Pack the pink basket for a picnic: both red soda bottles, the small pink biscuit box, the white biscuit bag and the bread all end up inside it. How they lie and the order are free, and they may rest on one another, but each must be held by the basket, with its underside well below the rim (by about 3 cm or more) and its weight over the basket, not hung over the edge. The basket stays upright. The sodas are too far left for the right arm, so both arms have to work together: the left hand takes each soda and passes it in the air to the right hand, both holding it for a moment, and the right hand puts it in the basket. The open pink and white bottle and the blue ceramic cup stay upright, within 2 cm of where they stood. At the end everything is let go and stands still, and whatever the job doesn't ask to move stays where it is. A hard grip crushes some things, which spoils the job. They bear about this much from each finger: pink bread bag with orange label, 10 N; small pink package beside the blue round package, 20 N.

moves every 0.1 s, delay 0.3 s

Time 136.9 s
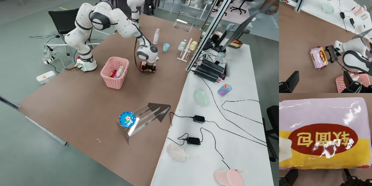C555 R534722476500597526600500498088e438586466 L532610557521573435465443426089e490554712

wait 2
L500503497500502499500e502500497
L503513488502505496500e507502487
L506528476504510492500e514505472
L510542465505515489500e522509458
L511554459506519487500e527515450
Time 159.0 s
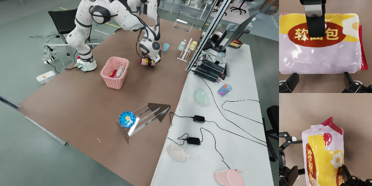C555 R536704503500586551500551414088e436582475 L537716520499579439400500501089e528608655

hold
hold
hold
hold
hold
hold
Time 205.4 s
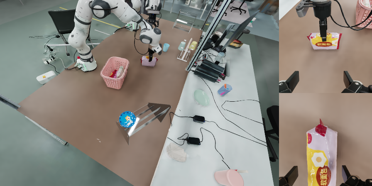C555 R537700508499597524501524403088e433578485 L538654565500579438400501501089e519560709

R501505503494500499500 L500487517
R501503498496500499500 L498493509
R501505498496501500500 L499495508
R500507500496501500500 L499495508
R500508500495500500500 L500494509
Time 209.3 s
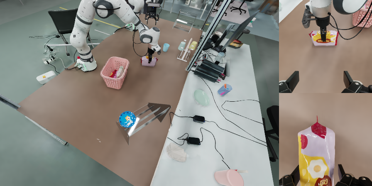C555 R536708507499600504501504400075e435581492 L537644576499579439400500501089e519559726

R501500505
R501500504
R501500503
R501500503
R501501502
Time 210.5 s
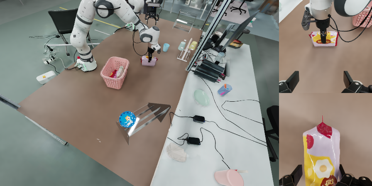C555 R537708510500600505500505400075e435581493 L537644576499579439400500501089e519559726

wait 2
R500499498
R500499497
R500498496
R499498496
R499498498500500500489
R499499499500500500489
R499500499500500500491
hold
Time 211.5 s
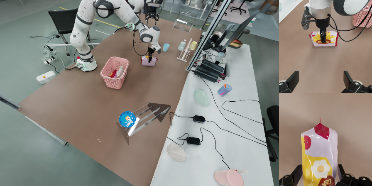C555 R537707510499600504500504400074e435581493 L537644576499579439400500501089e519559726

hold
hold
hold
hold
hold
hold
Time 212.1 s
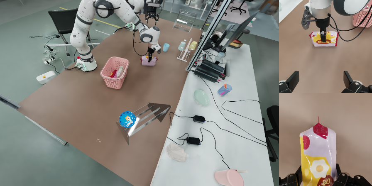C555 R537707509499600504500504400063e435581493 L537644576499579439400500501089e519559726

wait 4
R500498501
R500496501
R500495500
R499495500
R499495500
R499494500
R499496500
hold
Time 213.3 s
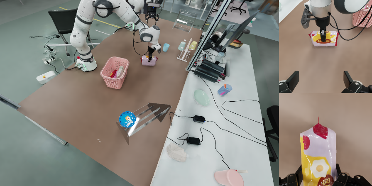C555 R537705509500600504500504400063e434580493 L537644576499579439400500501089e519559726

hold
hold
hold
hold
hold
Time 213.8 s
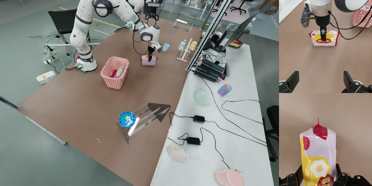C555 R536704509499600504500504400063e434579493 L537644576499579439400500501089e519559726

hold
hold
hold
hold
hold
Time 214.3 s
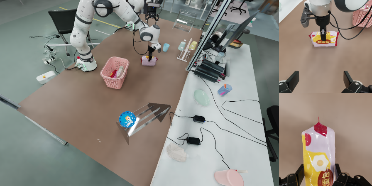C555 R537704509499600504500504400063e434579493 L537644576499579439400500501089e519559726

hold
R500500500500500500507
R500500500500500500507
R500500500500500500506
hold
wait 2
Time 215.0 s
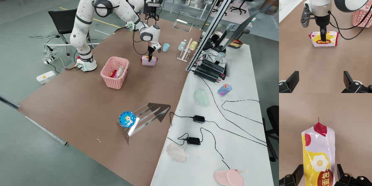C555 R537704509499600504500504400071e434580493 L537644576499579439400500501089e519559726

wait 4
R500503500
R500506500
R501506500
R502504501
R501503501
R500503500
R500503500
R500501500500500499492
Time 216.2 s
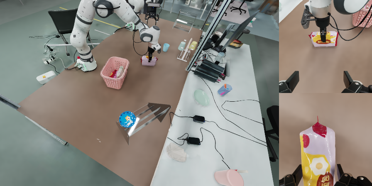C555 R537706509499600504500504400071e435581493 L537644576499579439400500501089e519559726

R500500500500500499492
R500500500500500500493
hold
hold
hold
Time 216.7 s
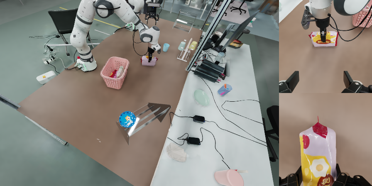C555 R537707509500600504500504400062e435581493 L537644576499579439400500501089e519559726

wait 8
R500498500
R500497500
R499496500
R499495500
R499495500
R499495500
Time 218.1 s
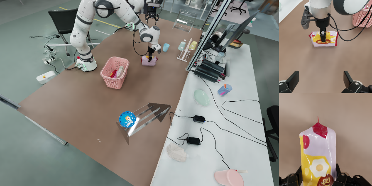C555 R537707509499600504500504400062e435581493 L537644576499579439400500501089e519559726

R499497499
R499498499
hold
hold
hold
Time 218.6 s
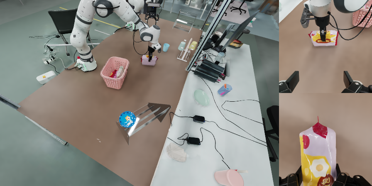C555 R537705509499600504500504400062e434580493 L537644576499579439400500501089e519559726

R499495500
R499490500
R498482499
R497479498
R496476496
R495476496
R494475495499499500500
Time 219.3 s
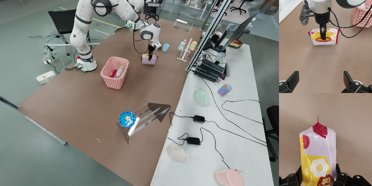C555 R536699509499600505500505400062e432578492 L537644576499579439400500501089e519559726

R493475495
R491474493500496500500
R489474492500494500500
R486473489500492500500
R484474489500490500500
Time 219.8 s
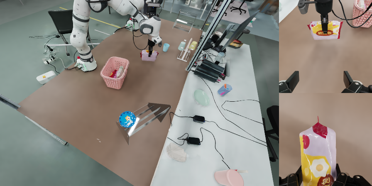C555 R534686507499600504502504400062e425572491 L537644576499579439400500501089e519559726

R481474487501487500500
R480475486501486500500
R479475486500486500500
R480475487500485500500
R479476486500485500500
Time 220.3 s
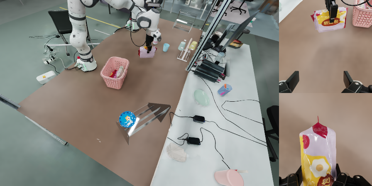C555 R526672501499600504521504402062e415565488 L537644576499579439400500501089e519559726

R479477484501486500500
R477480483501486501500
R476482483500486501500
R475486482500486500500
R473488481500486499500
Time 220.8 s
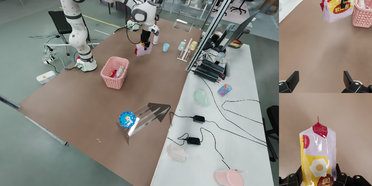C555 R515659493497600504546505411062e402559485 L537644576499579439400500501089e519559726

R471492479501487500500
R471495479500488500500
R472499479500489500500
R472500480500489500500
R472501479500489500500
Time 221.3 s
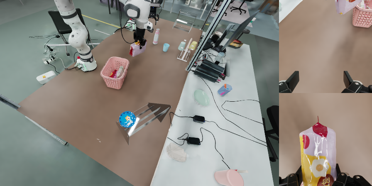C555 R501652483495600504567506426062e388556484 L537644576499579439400500501089e519559726

R472502478500489500500
R471502479500489500500
R471501480500489499500
R471501479500490499500
R471502479500490500500
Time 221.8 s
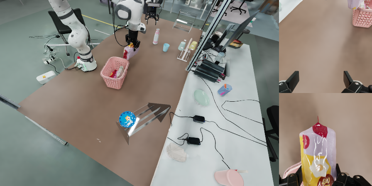C555 R486652472494600504581507441062e375555483 L537644576499579439400500501089e519559726

R472502478500489500500
R472501479500489500500
R471501479500490500500
R471501479500490500500
R472502479500489500500
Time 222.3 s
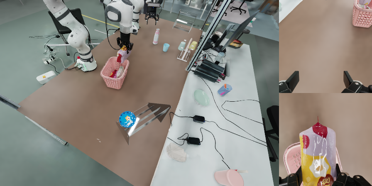C555 R471653461493600503591507459062e362556482 L537644576499579439400500501089e519559726

R474501481500490500500
R483501488500494500500
R488500490500496500500
R488501490500496500500
R486501489500496500500
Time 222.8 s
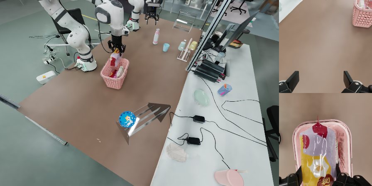C555 R457653451493600502597507475062e350559483 L537644576499579439400500501089e519559726

R489500492500497499500
R493500494
R494500494
R494501494
R494500495
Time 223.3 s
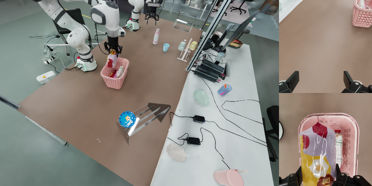C555 R451654447493600502598507481062e345561483 L537644576499579439400500501089e519559726

R494500495
R494500496
R497500497
hold
hold
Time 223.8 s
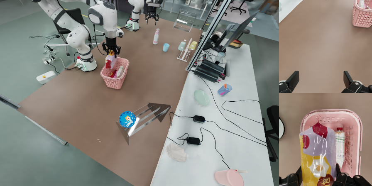C555 R448654445493600502598507481062e343561484 L537644576499579439400500501089e519559726

hold
R499510500
R497519501
R496526501
R497524501
R498523501
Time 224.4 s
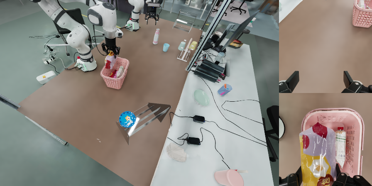C555 R447656444493600502598507481062e342562484 L537644576499579439400500501089e519559726

R498524501
R498523500
R499522499
R500522499
R500522499
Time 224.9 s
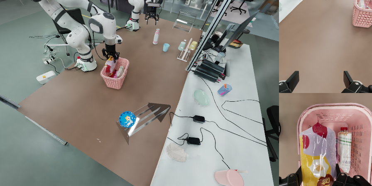C555 R445669445493600502598507482062e344561484 L537644576499579439400500501089e519559726

R501513499
R501511499
R500511499
R500515500
R500511499
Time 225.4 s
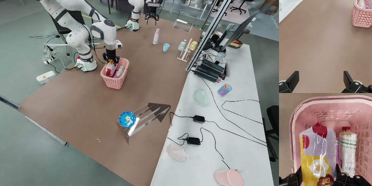C555 R445678445493600502598507481062e349559483 L537644576499579439400500501089e519559726

R501508499
R500507499
R500508499
R500508499
R500507499
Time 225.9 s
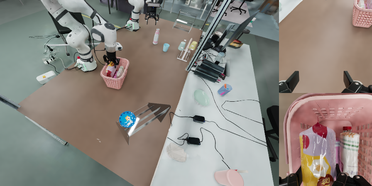C555 R445683445493600502598507481062e352558483 L537644576499579439400500501089e519559726

R501504500500501500511
R501501499500501500511
R501500499500500500509
R500501500
hold
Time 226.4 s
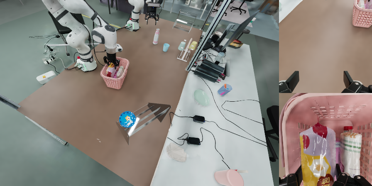C555 R445686445493600502598507481068e354557482 L537644576499579439400500501089e519559726

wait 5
R500495500
R500490500
R500480500
R500474501
R500470501
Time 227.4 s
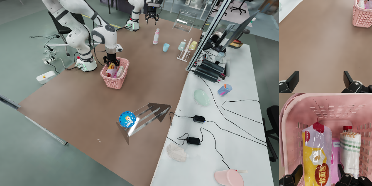C555 R445685445493600502598507481073e354558482 L537644576499579439400500501089e519559726

R499470500
R500468499
R501467499
R503463498500500499505
R505461496500500498505
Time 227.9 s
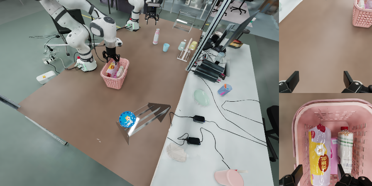C555 R446672445493600502598507481073e346560485 L537644576499579439400500501089e519559726

R505459494499500497510
R506459494499500498506
R506459494500500498510
R506459494500500498505
R503476496500500499505
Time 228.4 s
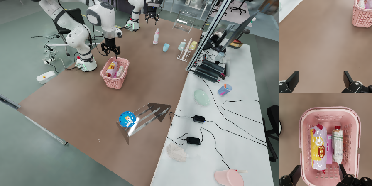C555 R449652443497600501598503481081e341562487 L537644576499579439400500501089e519559726

R500493500
R499503501
hold
hold
hold
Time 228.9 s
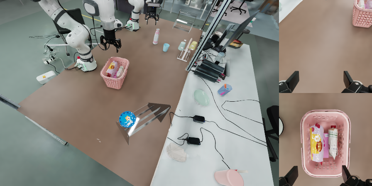C555 R451640441499600501598501481088e341562487 L537644576499579439400500501089e519559726

hold
hold
hold
hold
hold
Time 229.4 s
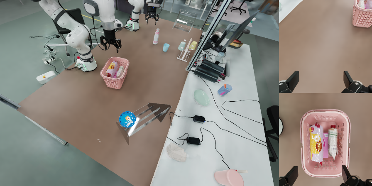C555 R451640441499600501598501481088e341562487 L537644576499579439400500501089e519559726

hold
hold
hold
hold
hold
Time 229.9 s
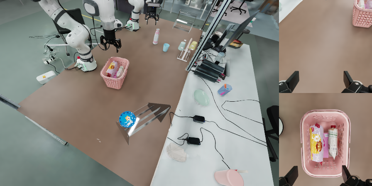C555 R451640441499600501598501481088e341562488 L537644576499579439400500501089e519559726

done
